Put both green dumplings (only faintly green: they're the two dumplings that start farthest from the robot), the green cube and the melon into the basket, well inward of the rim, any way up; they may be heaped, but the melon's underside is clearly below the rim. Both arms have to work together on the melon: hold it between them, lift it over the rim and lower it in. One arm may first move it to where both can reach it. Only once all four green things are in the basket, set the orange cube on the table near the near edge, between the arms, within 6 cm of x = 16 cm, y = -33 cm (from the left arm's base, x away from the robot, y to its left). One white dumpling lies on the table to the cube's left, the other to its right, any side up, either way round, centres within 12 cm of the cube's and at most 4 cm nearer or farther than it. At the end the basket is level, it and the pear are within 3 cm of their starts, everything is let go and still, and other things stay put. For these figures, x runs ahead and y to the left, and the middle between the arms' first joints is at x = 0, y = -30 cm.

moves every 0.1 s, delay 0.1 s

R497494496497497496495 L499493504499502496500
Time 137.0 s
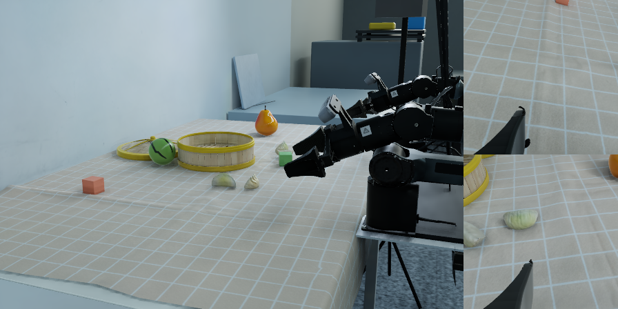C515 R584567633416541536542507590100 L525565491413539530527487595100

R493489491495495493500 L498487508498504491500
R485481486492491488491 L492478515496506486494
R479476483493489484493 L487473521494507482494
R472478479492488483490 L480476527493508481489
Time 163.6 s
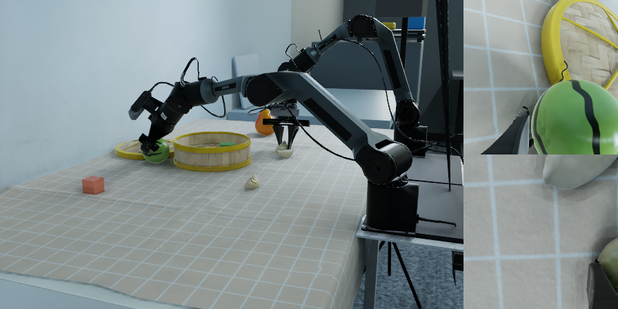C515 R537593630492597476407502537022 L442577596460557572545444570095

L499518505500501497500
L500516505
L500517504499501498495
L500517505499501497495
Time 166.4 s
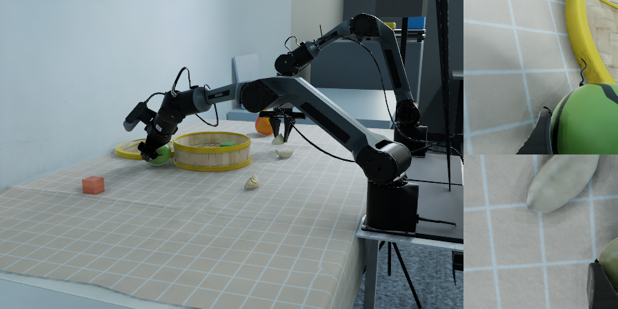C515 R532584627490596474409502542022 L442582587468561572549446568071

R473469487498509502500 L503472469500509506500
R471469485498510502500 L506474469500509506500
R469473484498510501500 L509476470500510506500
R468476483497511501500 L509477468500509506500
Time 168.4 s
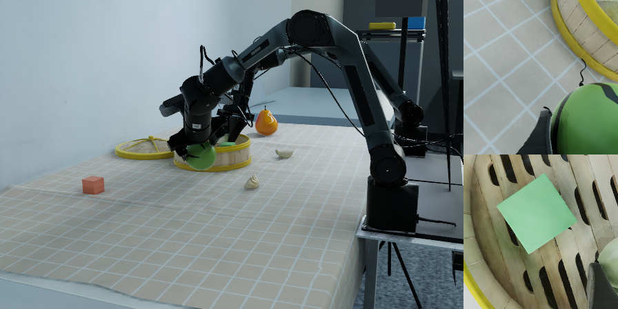C515 R494583608474593475438504578022 L479573547496567574588467535071

R497506500 L531494511499509506500
R498501500 L532494515499509506500
R498498500 L527494514499508506500
R498498500 L527496517499508506500
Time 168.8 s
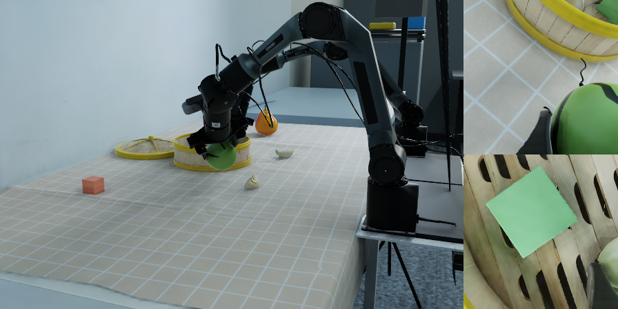C515 R494585608474593475439503579022 L492574551502568573593471525071

R498498500 L527497520499509506500
R498498500 L524496519499508506500
R498498500 L524496522499508506500
R499498499 L525497524499509506500
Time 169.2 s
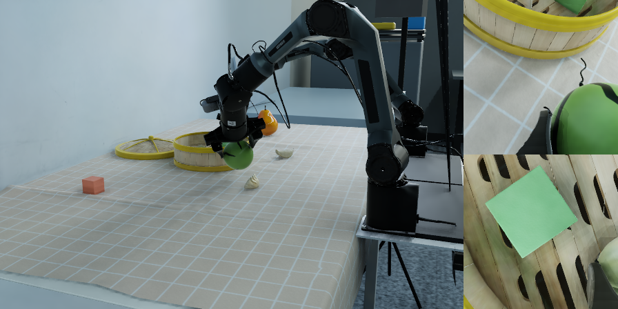C515 R493585608473593475438503578022 L501575557506570571596476515071

R499498500 L522498522499508505500
L522498524499508506500
L523499527499509506500
L519498524499508506500
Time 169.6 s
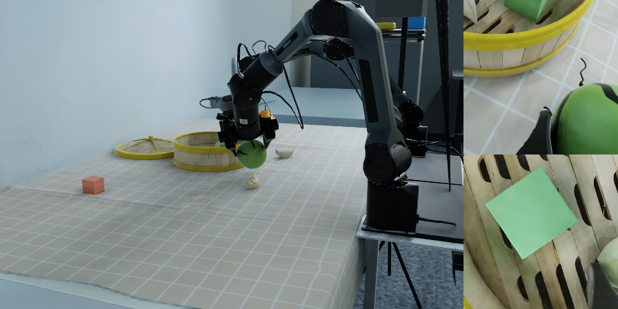C515 R493585608473593475438503578022 L511577565511573568598481505071

L520499526499508505500
L518501529498508505500
L515501529499507505500
L512502526499506504500
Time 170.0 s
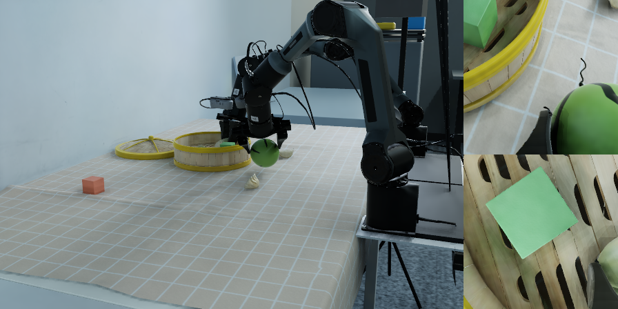C515 R493585608473593475438503578022 L519578573515575565599486494071

L508502522499504503500
L505501520499503503500
L504500517500502502500
L502499515500502502500
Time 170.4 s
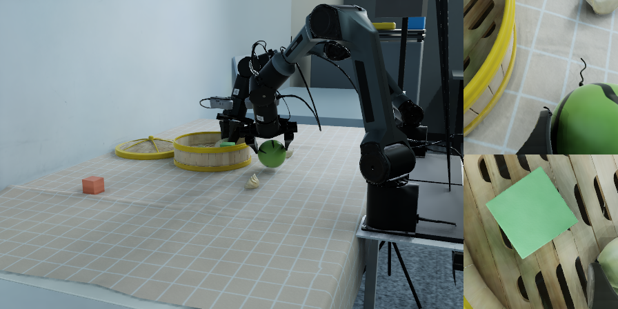C515 R493585608473593475438503578022 L524581578517577562599489488071

L500498513
L498499511
L497501509
L497502509
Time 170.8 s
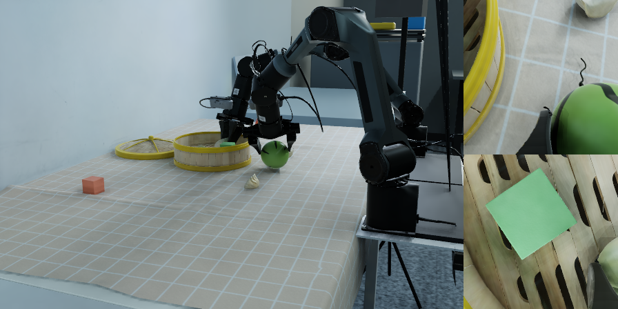C515 R493585608473593475438502578022 L526582580518578561598489485071

L497502509
L497501509
L496500507
L496500506
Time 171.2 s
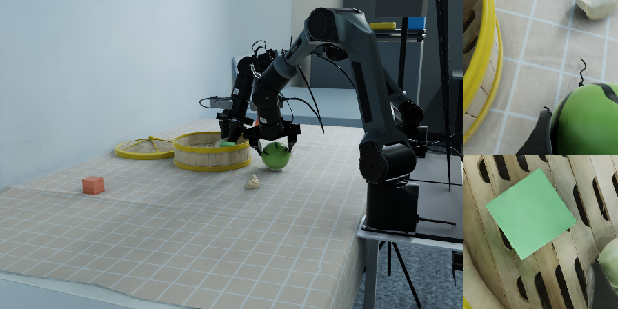C515 R493585608473593475438502578022 L526582581518577561598489486071

L496501505
L496500505
L496500505
L497500504
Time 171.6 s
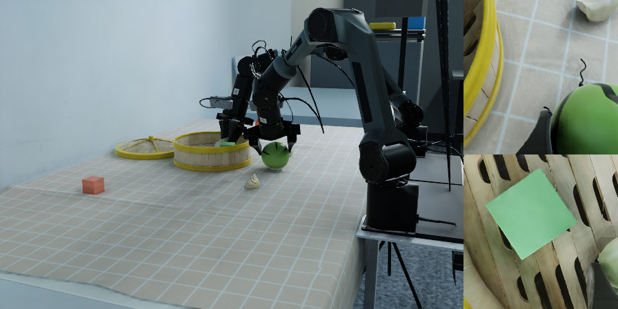C515 R493585608473593475438502578022 L526582582517577562598489486071

L497500502
L498500501
hold
hold
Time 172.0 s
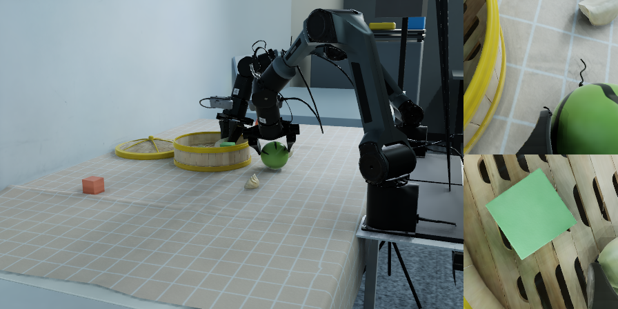C515 R493585608473593475438502578022 L525582582517577562598489486071

hold
R500500500500500500518
R500500500500500500518
R500500500500500500511
hold
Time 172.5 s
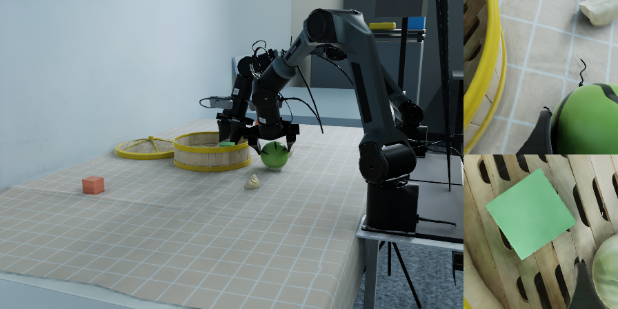C515 R493585608473593475438502578039 L525582583517577562598489486071

hold
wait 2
R503486501
R505472503
R513461502497499501505
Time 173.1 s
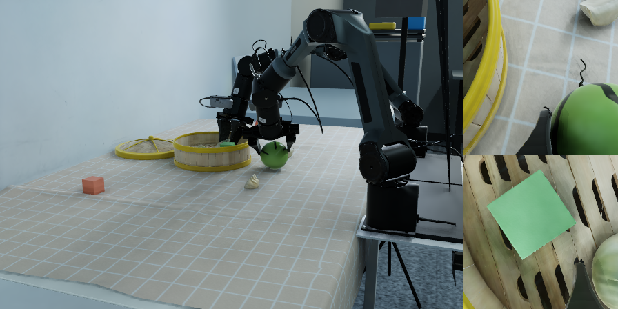C515 R493582608472593475437502578040 L525582583517577562598489486071

R520457500495497502505
R530469496493496503518
R537483491493495503516
R536493489493495503508
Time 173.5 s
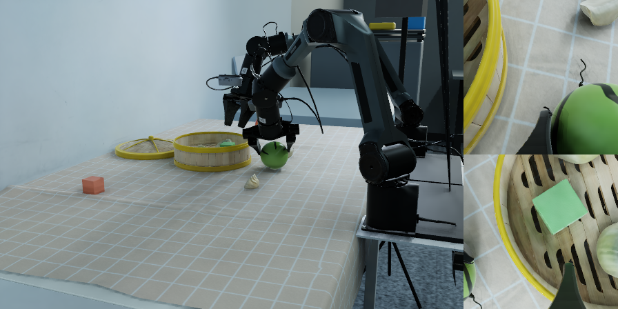C515 R502569606471590467433506574059 L525582583517577562598489486071

R534500487493495504519
R534505486493495505519
R536508485493495505509
R526507489495497504500
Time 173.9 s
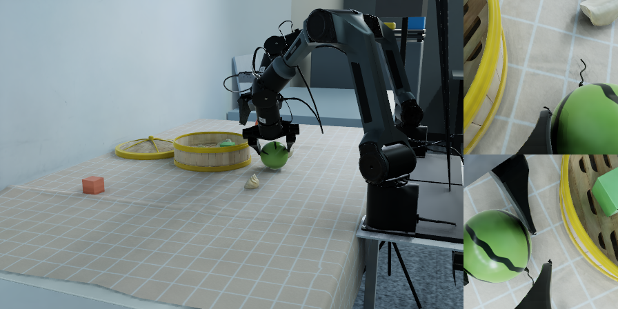C515 R515569600470586458428509569078 L525582583517577562598489486071

R525509489495497504500
R526511489495497504500
R527512489495496503500
R523511490495497503500
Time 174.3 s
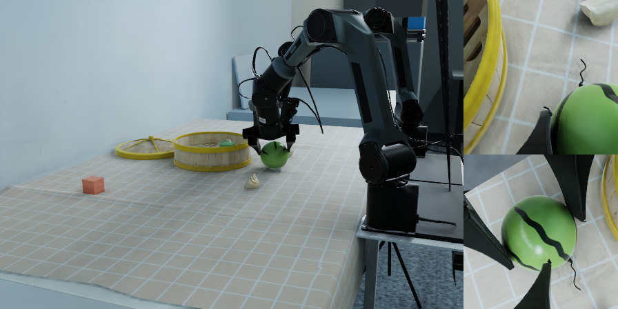C515 R524571595469581451424510565078 L525582583517577562598489486071

R517508493496498502500
R513508496497499502500
R511508497
R511508498499500501500
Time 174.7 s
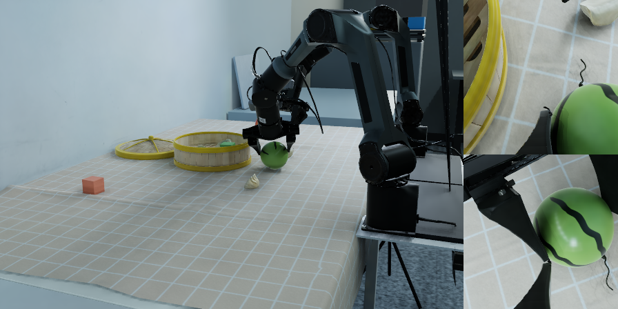C515 R529573593468578446422511562078 L525582583517577562598489486071

R510507498499500501500
R509506497498499501500
R509506497
R509507498
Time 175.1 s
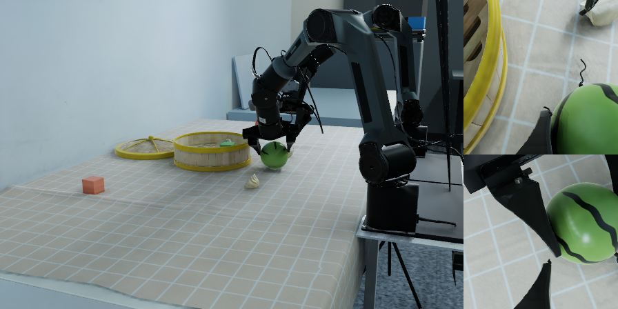C515 R531574591467577445422511561078 L525582583517577562598489486071

R508507499499500500500
R505505500
R503504501
R503503502
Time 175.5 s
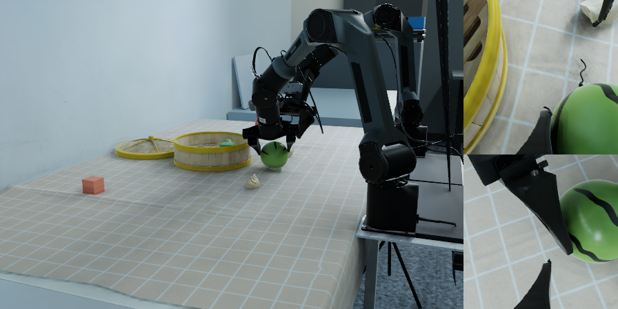C515 R532574591467576444421511561078 L525582583517577562598489486071

R503504502
R503504502
R502503502
R501502501
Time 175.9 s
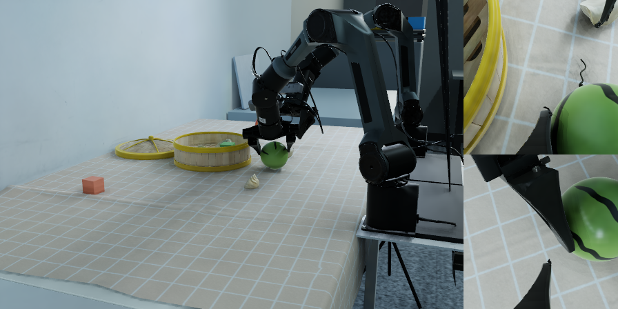C515 R533575591467576444421511561078 L525582583517577562598489486071

hold
hold
hold
hold
R496509496 L500501500500500500514
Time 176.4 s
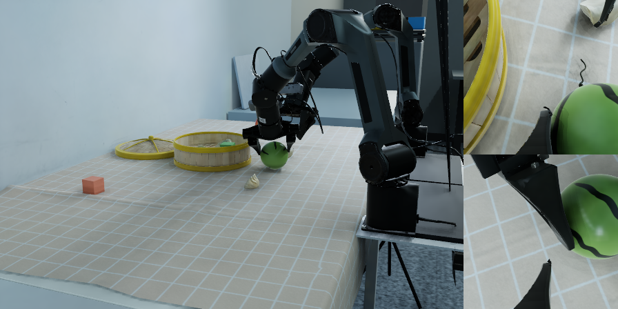C515 R533575591467576444422511561078 L525582583517577562598489486071

R492517493 L500500500500500500514
R494516493 L500500500500500500508
R495518490 L500501494
R495518488 L500503490
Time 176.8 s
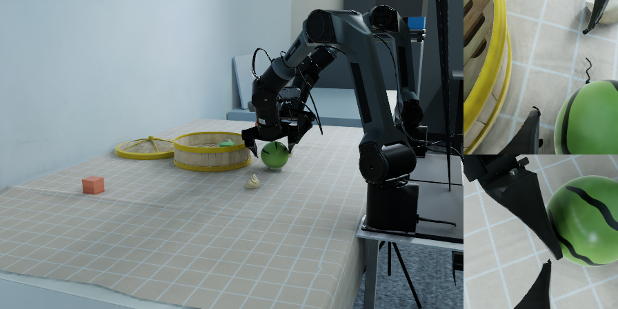C515 R531579590465576445422510562078 L525584582516577562599490487083

R495518487 L501504488
R496516489 L500502490
R497513491 L500499492
R498510492 L499497493
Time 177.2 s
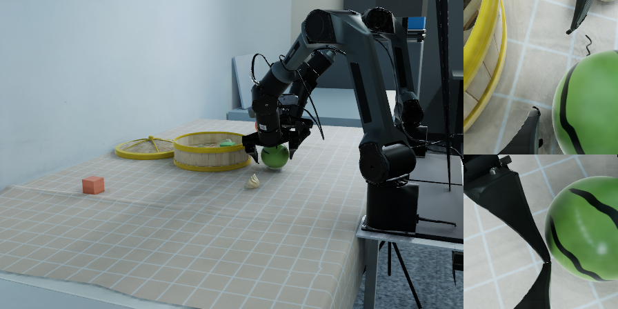C515 R529583588466576445422510562078 L525587578517578560599489487083

R498509492 L499497493
R498509492 L499496493
R498509492 L499497493
R498507493 L499496495
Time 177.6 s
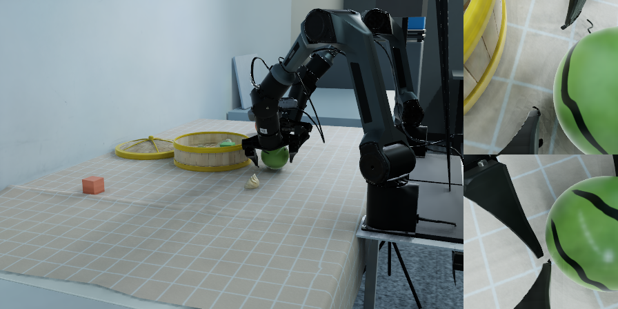C515 R529585586466576445423510562078 L525588576517578560599489487083

R498505495500499500496 L500495498502500501495
R499504496 L500493500502500501495
R499503496 L500493500502500501493
R500504496 L500492500502500501495
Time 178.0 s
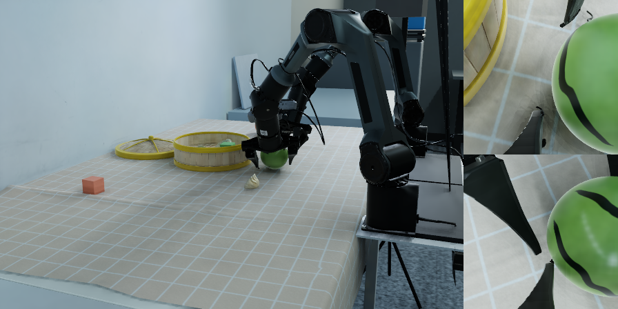C515 R528586586465576445423510563075 L524589575517578561599489487077

R501504496 L500492501
R500502497 L500494501
L500497500
hold
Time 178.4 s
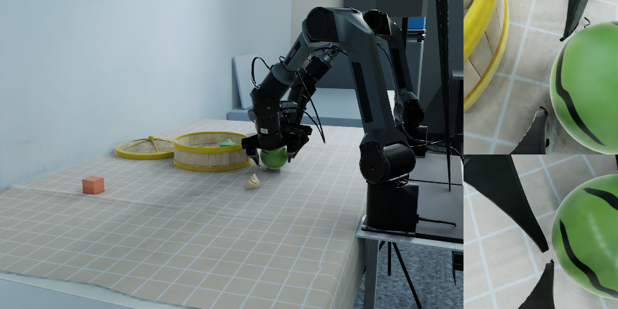C515 R528587585466576445422511562075 L524587575516577562599490487075

R499500500500500500495 L501500500500500499495
R499500500500500500495 L501500500500500499495
R500499500500500500492 L501500500500500499492
R500499500500500500492 L501500500500500499492
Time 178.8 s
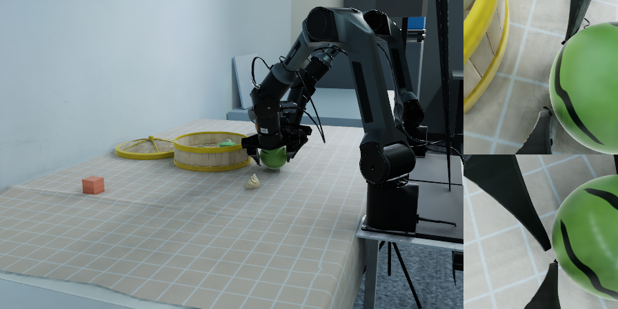C515 R528587585466576445422510562068 L524587575516577562599490487069

R500500500500500500492 L501500500500500499492
R500500500500500500495 L501500500500500500495
R500500500500500500495 L501500500500500500495
R500500500500500500506 L501500500500501500506
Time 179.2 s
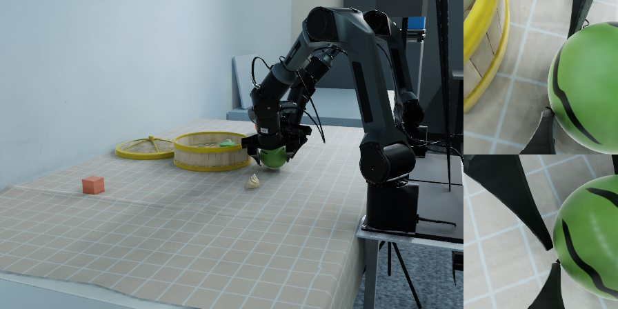C515 R528587585466576445422510562067 L524587575516577562599490487068

hold
hold
hold
R499487501 L500487501
R498475501 L499474501
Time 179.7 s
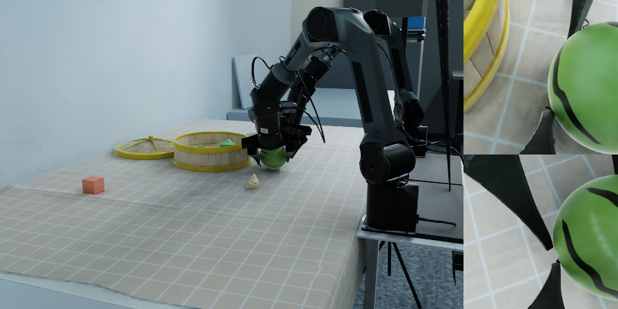C515 R528586585467576445422511562068 L524587575516577562599490487068

R491462504502500501500 L492461505502500501500
R485455508504500502500 L484455508504500502500
R476458513505500504500 L475458513505500504500
R470463517505500505500 L469462517505500505500
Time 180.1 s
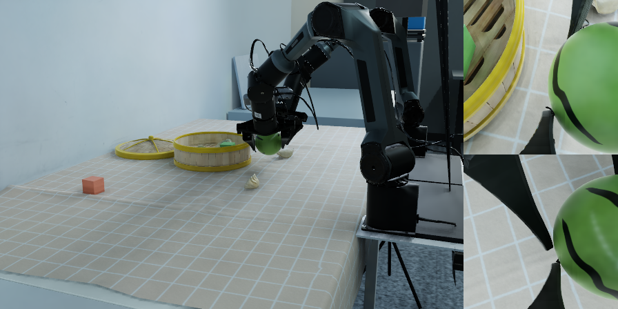C515 R523574586465577447422507562068 L519575576514575564599493487068

R466472518504499504500 L465471519505500504500
R465481518504499502500 L464480520504501502500
R474491514 L473490516
R474496514 L473495516501501499500
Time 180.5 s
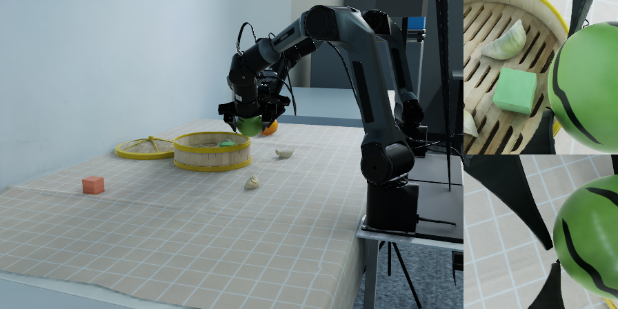C515 R510565592461577450421500562068 L506566582510572568599498487068

R470498516502500498500 L470497518501501499500
R475499514502500498500 L474498516
R473501514503500500500 L473500517503501502500
R469503516505500503500 L469502518504500504500
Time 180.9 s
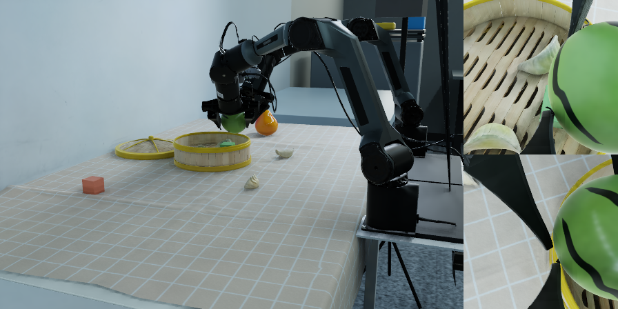C515 R500564596461578451421499562067 L496565586510571569599498487068

R473504515505500504500 L472503516504500505500
R472507516505500505500 L470506518505501506500
R469509517505500506500 L467508519505501507500
R473509515505500505500 L471507517505501506500
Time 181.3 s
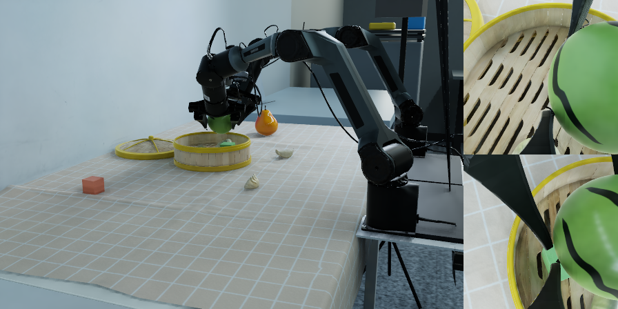C515 R490566601457578455422492562067 L486567591507569572599504487068

R475512514504500504500 L473510516504501506500
R476514513504500504500 L474512515504501505500
R478515512504499503500 L476513514504500504500
R485512509503499502500 L483509511503500503500
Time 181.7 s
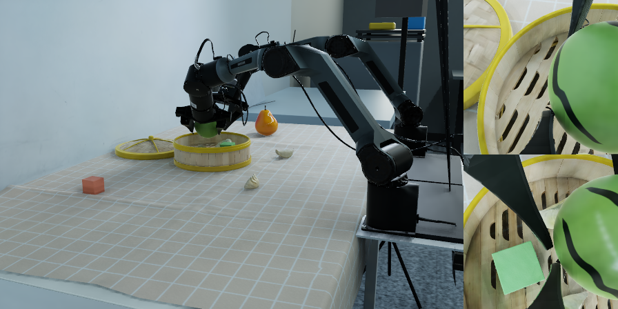C515 R482571605453578458422487562067 L477572595504567574599509487068

R491512507 L489510508
R495512506501499499500 L493510508501500500500
R496513505 L494510507
R497512504 L495510506
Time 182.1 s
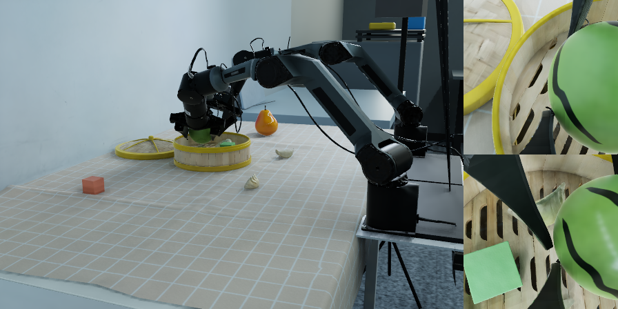C515 R479574606453578458422486561067 L475576596504566575599509487068

R499509503 L497507505
R500508502501499499500 L498505505501500500500
R501508502500499499500 L499505505501500499500
R501509502500499498500 L499506504
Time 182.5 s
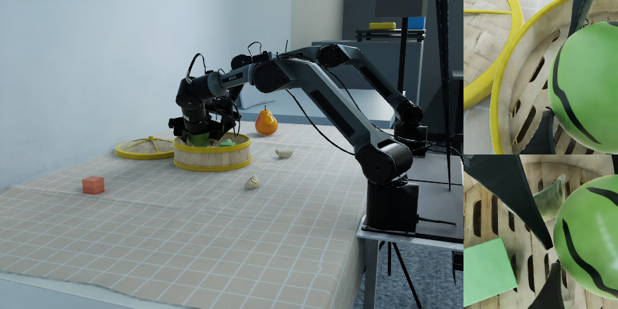C515 R478577606454579458422488561067 L474579596505567574599508487068

R501510502 L499507504501500499500
R501507501 L499505504
R501504501 L499502504
R501502501 L499499504
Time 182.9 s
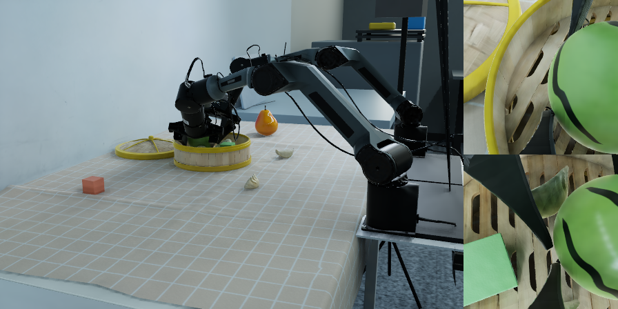C515 R478580606456579458422489561067 L474581596506567574599506487068

L498498504
L499498504
L499498504
L499498503
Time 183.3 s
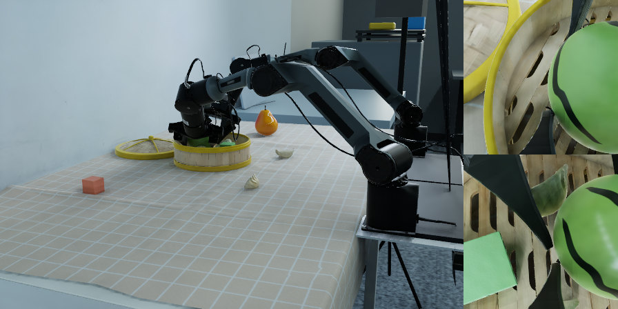C515 R478580607456579458422489561067 L474581597506567574599506487068

L499498502
L499498502
L499498501
L500498501
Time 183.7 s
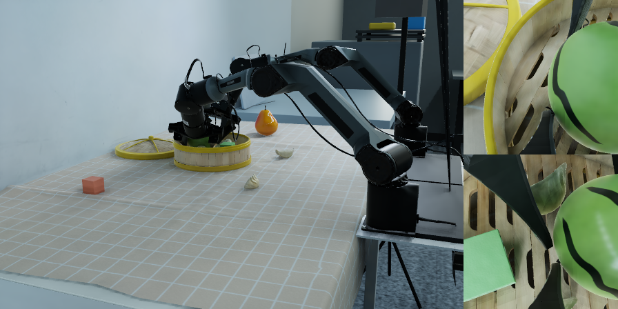C515 R478580607456579458422488561067 L474581597506566575599506487068

hold
hold
R500500500500500500508 L500499500500500500508
hold
hold
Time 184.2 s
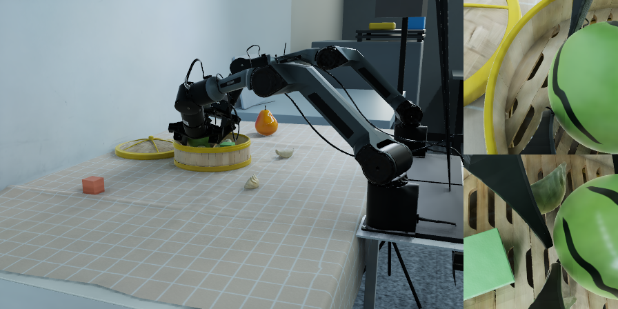C515 R478580607456579458422488561067 L474581597506566575599506487068

hold
hold
R500500500500500499516 L500499500500500500515
R500500500500500499516 L500499500500500500515
R500499500499501500508 L500500500499500500508
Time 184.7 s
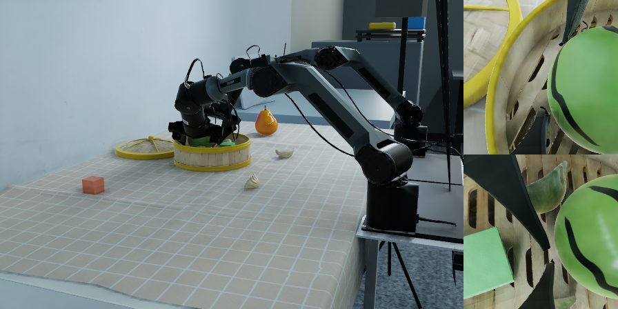C515 R479580607456579458421489560082 L474580598506566575599507487082

R499498500 L500502499
R499498501 L500502498
R499497501 L500504498
R503485503 L500492492
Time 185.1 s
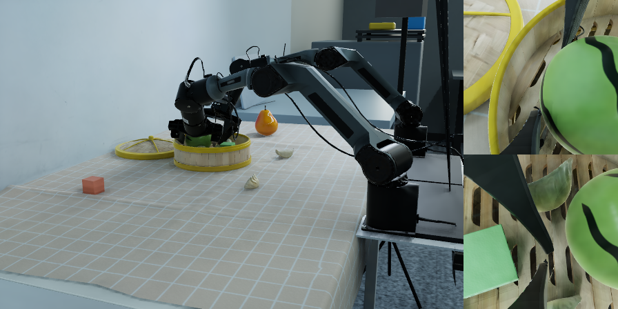C515 R479581607457580457421489560082 L474580598505566575599507486082

R508472505 L501479487
R519467506501504498500 L497471477500495499500
R530468508502508495500 L492468469500489498500
R539481509502511491494 L485477465499485498500
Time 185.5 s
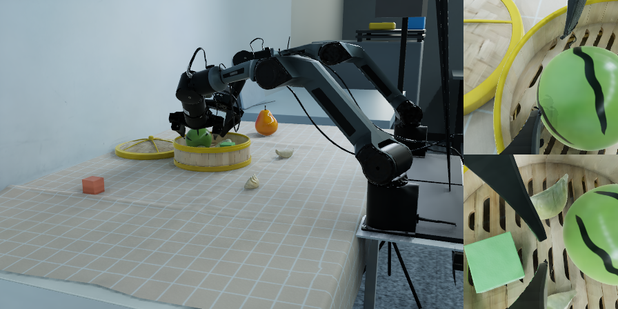C515 R483571607456580459423489562082 L475572593504566575599507489082

R544492508503513490494 L480486466499483498500
R544498507503514490500 L477492467499483498500
R542501506504515491494 L476497467499483498494
R541503504504514492494 L476498467499483498494
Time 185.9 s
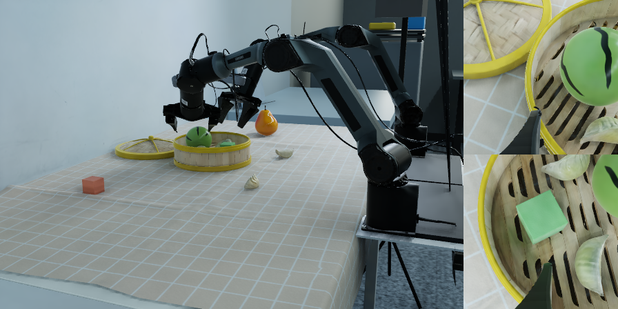C515 R499569610461586468432497573074 L469567583492567574600504507080

R542504503504514492500 L475499467500482499500
R542506503504514492500 L475501467500482499500
R541507504504514492500 L474502467499482499500
R541508504504514492500 L474502467500482499500
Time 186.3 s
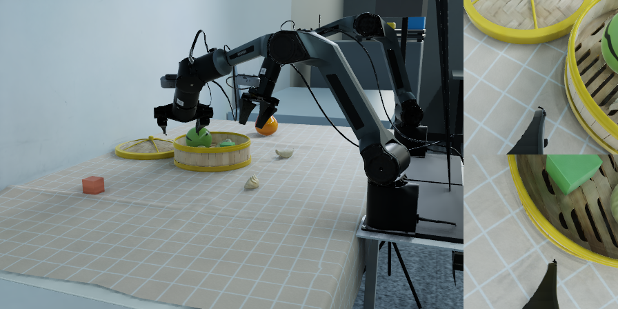C515 R514571610466591477444501583072 L462567573480568571597503525077

R541509503504514492500 L474503467500483499494
R541510503504514492500 L474504466499483499494
R541511503504514492500 L474505467499483499500
R536510503504513493500 L473506465499481499500
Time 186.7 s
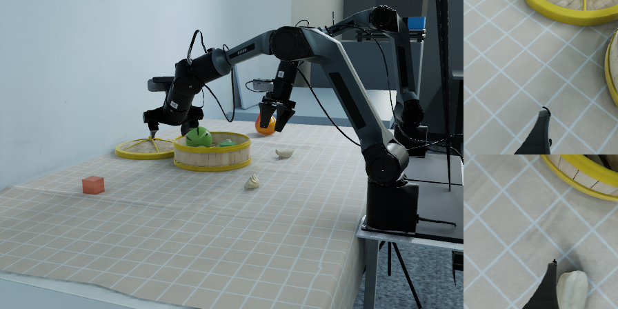C515 R528574610474595485458503591072 L454567563468568566591501542072

R532509503504511494500 L471507462499480499500
R523506502503508496500 L475506467499483499500
R512503502502505498500 L474506466499482499500
R504501502 L473508465499481499500
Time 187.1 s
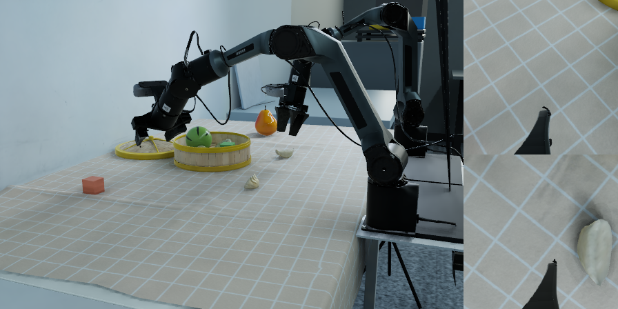C515 R537576610479597490468503595072 L446569554458570558581500559072

L476508468499483499500
L475510466499483499500
L473513464499482498500
L475514468499484498500
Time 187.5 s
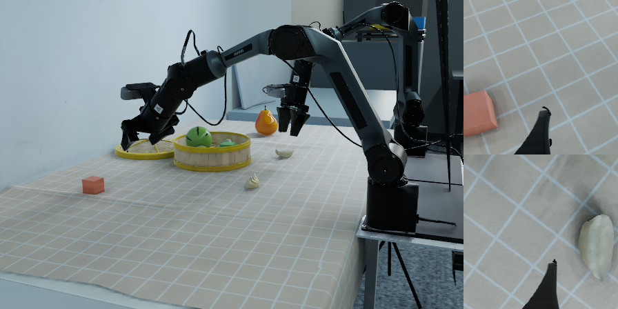C515 R537576611479597490469503595072 L439570544448570549569500573072

L476513470499484498500
L477511473499486499500
L479510476499487500500
L481509478499489500500
